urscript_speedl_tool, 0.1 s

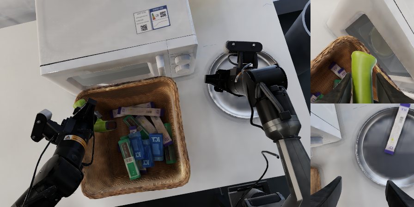R 138 683 199, -7 96 28, 99 11 -11, 59. L -240 633 115, -8 74 67, 52 -54 66, 31. Camera 889, -10 97 21, 100 10 0

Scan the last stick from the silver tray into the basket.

speedl(in_tool([0.064, 0.081, 0.102, -0.15, -0.09, 0.24]), a=5) # right
rq_move(102) # right
speedl(in_tool([0.000, 0.000, 0.000, 0.00, 0.00, 0.00]), a=5) # left
rq_move(255) # left
